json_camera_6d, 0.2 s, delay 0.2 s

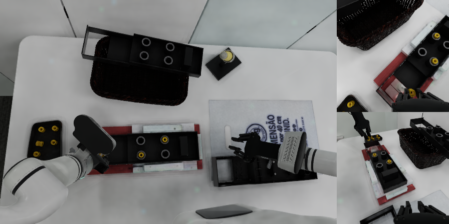R 200 97 783, -75 -11 65, 35 -90 26, 15. L -190 121 721, 5 3 100, 72 69 -6, 15. Camera 858, 14 -22 -97
{"right": {"position": [0.200, 0.097, 0.783], "rotation": [-0.561, -0.421, -0.713, 0.350, -0.901, 0.256], "gripper": 0.015}, "left": {"position": [-0.190, 0.121, 0.721], "rotation": [0.692, -0.722, -0.016, 0.720, 0.691, -0.060], "gripper": 0.015}}

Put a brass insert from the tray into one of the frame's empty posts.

{"right": {"position": [0.200, 0.096, 0.782], "rotation": [-0.561, -0.421, -0.713, 0.350, -0.901, 0.256], "gripper": 0.016}, "left": {"position": [-0.128, 0.119, 0.730], "rotation": [0.817, -0.575, -0.042, 0.568, 0.816, -0.108], "gripper": 0.000}}
